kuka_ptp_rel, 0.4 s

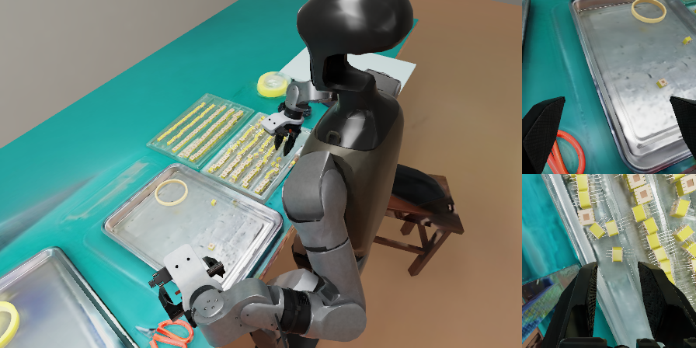R joints -19 -59 25 -21 5 52 60, 212 -176 54, 7 34 -94, 93 -35 -5, 30. L joints 25 22 52 -35 -10 41 -70, 165 277 132, 76 -31 -58, -34 -94 5, 82. Camera -101 438 714, 35 -57 -74, -85 -53 0

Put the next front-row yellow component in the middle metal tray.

R: PTP_REL {A1 -0.01, A2 3.73, A3 3.03, A4 4.70, A5 -2.06, A6 -2.92, A7 -2.69}
R: GRIP(30.3)
